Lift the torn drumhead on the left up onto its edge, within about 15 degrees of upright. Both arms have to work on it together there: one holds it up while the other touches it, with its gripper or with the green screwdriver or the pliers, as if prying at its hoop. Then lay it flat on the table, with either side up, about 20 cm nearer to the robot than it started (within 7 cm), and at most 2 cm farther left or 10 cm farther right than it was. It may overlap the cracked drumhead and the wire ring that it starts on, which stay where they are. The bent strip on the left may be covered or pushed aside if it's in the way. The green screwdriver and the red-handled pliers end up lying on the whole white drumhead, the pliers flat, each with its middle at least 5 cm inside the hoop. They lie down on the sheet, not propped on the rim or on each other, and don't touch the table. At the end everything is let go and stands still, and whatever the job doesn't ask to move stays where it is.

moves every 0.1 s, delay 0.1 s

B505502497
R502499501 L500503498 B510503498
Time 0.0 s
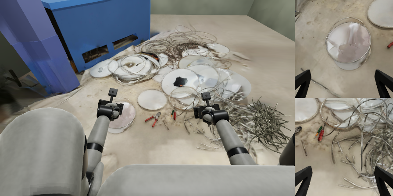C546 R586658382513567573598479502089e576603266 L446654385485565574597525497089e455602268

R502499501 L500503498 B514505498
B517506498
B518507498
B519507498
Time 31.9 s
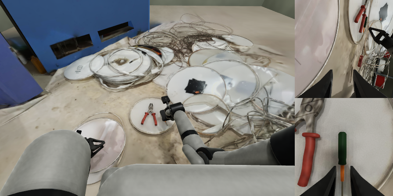C546 R529673382483586549595501531019e547599281 L445662327571548552539412528028e446604242

R517473477505499502500 L500504498
R523473470507499503500 L500504498
R526474466508498503500 L500504498
R526474464509497503500e532516449 L500503498e493497495
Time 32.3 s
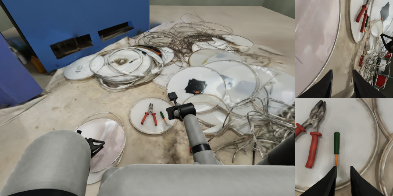C546 R536658376479579558595501532019e554607266 L445663327571549551540413528028e446604242

R525473464510497504500e531511450 L500502499e492497494
R526472466510497504500 L498502498
R527471467510498503500 L498501500
R521474470509498503500
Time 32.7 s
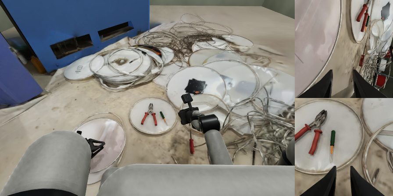C546 R547644364473567569594501535019e564611247 L445663327571549551540413529028e444603241

R516478473507498503500
R511486480504498502500 Le492496495
R506490486503498502500 Le491496495
R501496493 L499502498
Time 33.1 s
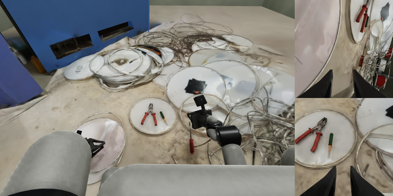C546 R554635355470559575593501537019e567610234 L445663327571549551540413528028e443603241

R499501496 L500503498
R497502498
R498502498
R498501498
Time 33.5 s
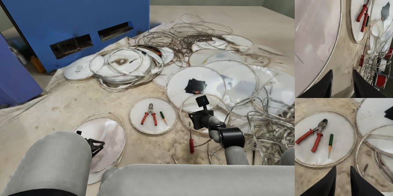C546 R555634355469558576593501537019e567610233 L445663327570549551540413529028e442602241

R498502498
R499501499
hold
hold
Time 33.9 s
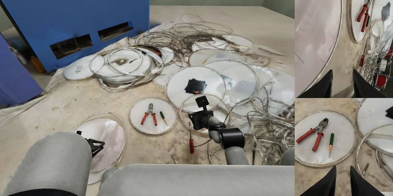C546 R555634354469558575593501537019e567610232 L445663327570549551540413529028e442602240

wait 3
B498503498
B496507496
B493511494
B490515493
B489516493
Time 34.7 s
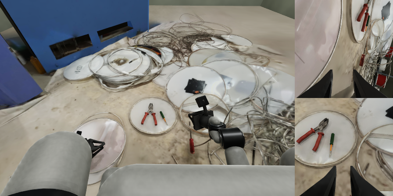C546 R555634354469558575593501537019e567610232 L445663327571549551540413529028e442602240

B488516493
B488516493
B488516493
B488516493
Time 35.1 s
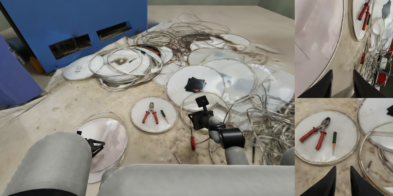C546 R555634354469558575593501537019e567610232 L445663327571549551540413529028e442602240

B488516493
B488516493
B488516493
B488516494
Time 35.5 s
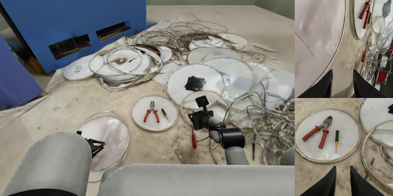C546 R555634354469558575593501537019e567610232 L445663327571549551540413529028e442602240

B488516494
B488516493
B488516493
B488516493
